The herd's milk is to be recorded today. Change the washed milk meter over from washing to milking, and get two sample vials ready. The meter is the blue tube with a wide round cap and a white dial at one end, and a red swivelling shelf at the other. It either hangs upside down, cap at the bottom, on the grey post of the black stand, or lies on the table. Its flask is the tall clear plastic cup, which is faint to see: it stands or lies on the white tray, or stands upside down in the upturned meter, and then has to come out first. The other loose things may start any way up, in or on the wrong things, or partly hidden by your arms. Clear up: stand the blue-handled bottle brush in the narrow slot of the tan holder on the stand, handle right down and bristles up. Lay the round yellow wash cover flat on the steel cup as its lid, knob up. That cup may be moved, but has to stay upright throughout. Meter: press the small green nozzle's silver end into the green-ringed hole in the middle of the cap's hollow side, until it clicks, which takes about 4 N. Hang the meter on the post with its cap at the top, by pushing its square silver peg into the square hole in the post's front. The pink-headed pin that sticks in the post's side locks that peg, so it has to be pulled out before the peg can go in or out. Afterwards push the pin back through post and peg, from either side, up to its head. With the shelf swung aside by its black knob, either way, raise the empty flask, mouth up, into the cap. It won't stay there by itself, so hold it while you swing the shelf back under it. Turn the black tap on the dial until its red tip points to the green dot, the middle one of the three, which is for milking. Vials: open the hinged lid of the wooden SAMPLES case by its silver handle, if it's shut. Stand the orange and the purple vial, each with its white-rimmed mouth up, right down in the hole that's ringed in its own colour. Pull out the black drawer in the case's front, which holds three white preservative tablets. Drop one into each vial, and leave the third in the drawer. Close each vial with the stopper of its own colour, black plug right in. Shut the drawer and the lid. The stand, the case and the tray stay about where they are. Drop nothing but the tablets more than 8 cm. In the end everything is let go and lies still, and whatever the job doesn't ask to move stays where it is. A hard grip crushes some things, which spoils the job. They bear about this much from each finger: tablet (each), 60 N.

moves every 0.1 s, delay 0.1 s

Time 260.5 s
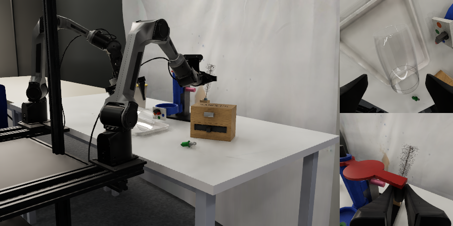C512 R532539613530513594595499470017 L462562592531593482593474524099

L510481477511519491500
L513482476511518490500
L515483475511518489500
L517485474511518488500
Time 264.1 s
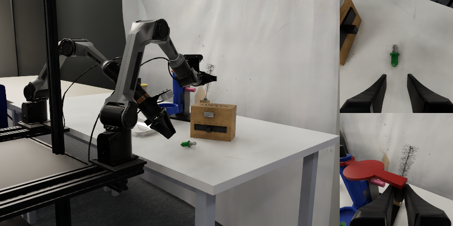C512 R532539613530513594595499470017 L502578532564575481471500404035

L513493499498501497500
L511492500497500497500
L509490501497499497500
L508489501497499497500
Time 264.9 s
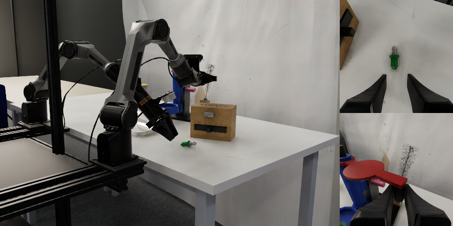C512 R532539613530513594595499470017 L504580532564574480468502405035

L507490500497499497500
L507490501497499497500
L507490501497498498500
L507490501497499498500
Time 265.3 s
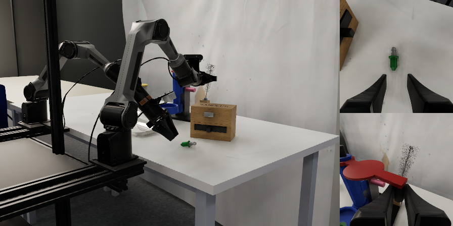C512 R532539613530513594595499470017 L504579532564574480468501405035

L507490501497499498500
L507490502498499498500
L507490502497498498500
L507490502497498498500
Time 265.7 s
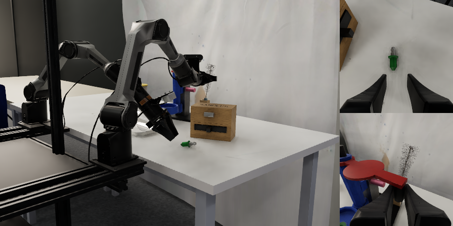C512 R532539613530513594595499470017 L504579531564574479468501405035

L507490502497498498500
L507490502497498498500
L507490502497498498500
L507490502497498498500
L507490502497498498500
L507490502497498498500
L506491502498498498500
L504493500
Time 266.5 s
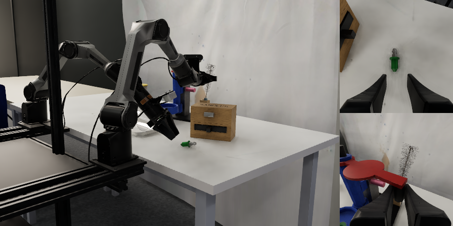C512 R532539613530513594595499470017 L505578532565574479469501405035

L502495499
L502496499
L501496499
L501496499
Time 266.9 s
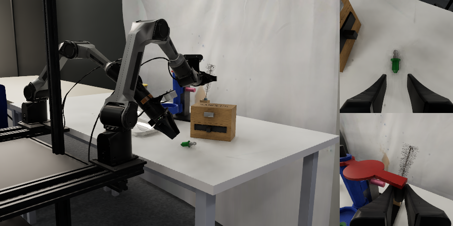C512 R532539613530513594595499470017 L505578532565573479470500405035

L501496499
L501496499
L501496499
L501497500
L501496500
L501497499
L501497499
L501497499
L501497499
L501497499
L501497499
L503499499
L506502500500501498500
L509507499
L511513499
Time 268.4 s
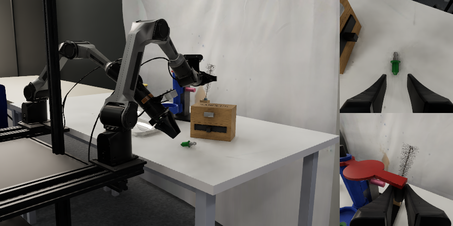C512 R532539613530513594595499470017 L506578532566572479470499405035

L509511499
L508510498
L508508497
L508508497
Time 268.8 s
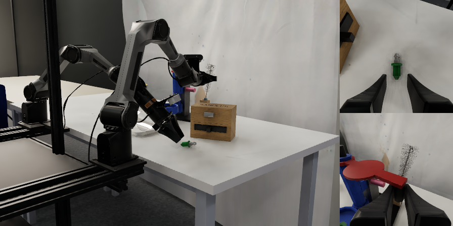C512 R532539613530513594595499470017 L509581531566572479470500405035

L505507499
L504507500
L505507499
L506508499
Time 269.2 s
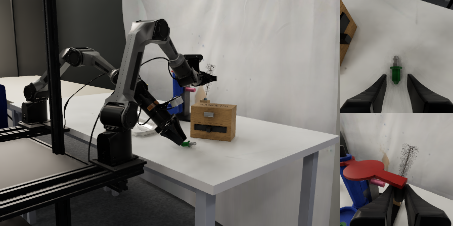C512 R532539613530513594595499470017 L511583530566572479469500405035

L505509499
L503507501
L501506502
L500504502
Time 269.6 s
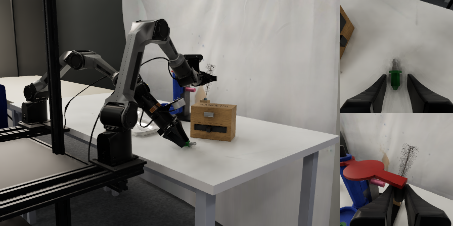C512 R532539613530513594595499470017 L513585530567571478469500405035

L499504502
L498504502
L498504502
L498504502
L498504502
L498504502
L498504502
L499504502
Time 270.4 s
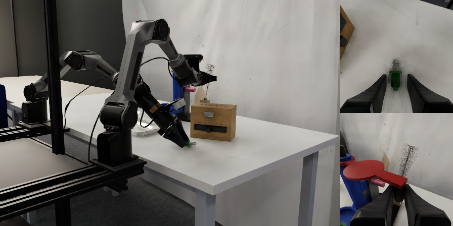C512 R532539613530513594595499470017 L513585530567571478469500405035

L499503502
L499502501
hold
L500501501500500500465
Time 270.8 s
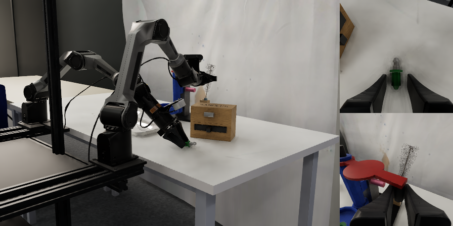C512 R532539613530513594595499470017 L513585530566572479469500405035

L500501501500500500465
L500501501500500500481
L500501501500500500486
L500501501500500500486
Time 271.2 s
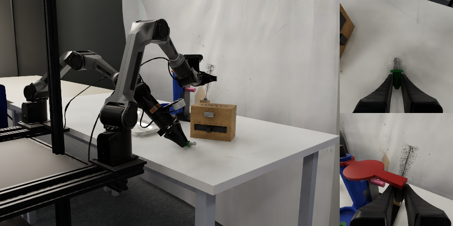C512 R532539613530513594595499470017 L513585530566572479469500405014

L500501500500500500486
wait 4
L498496501
L496492501
L488484505500500502490
L481475509501499503490
L474471515501497504490
L470470519501496504490
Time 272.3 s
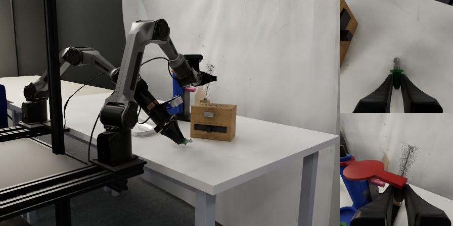C512 R532539613530513594595499470017 L509582532564574480470500405014

L469474520501496504490
L468477522502495504490
L468479524502495504490
L467479526502494505490
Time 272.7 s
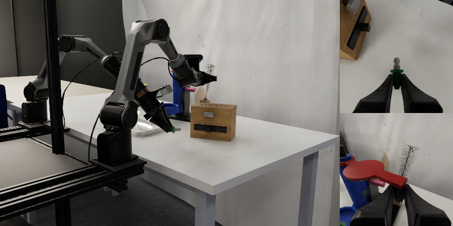C512 R532539613530513594595499470017 L499574539561577484475500403014

L468479527502494504490
L468480528501494504490
L468481529501494504490
L469482531501493503490
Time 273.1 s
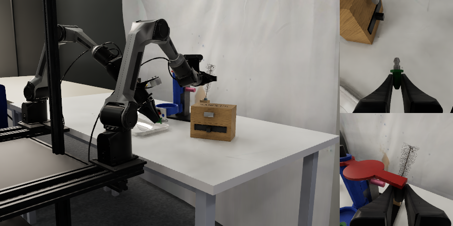C512 R532539613530513594595499470017 L488568547558580489480501402014

L469483532500491503490
L469484532499491504490
L469484533499490504490
L469485534498490504490
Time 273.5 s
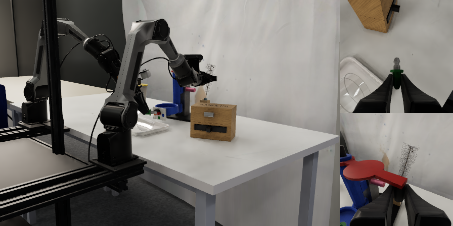C512 R532539613530513594595499470017 L478563558556583494488500401014

L468487534498489504490
L469488534497487504490
L469489534496486504490
L470490532495486504490
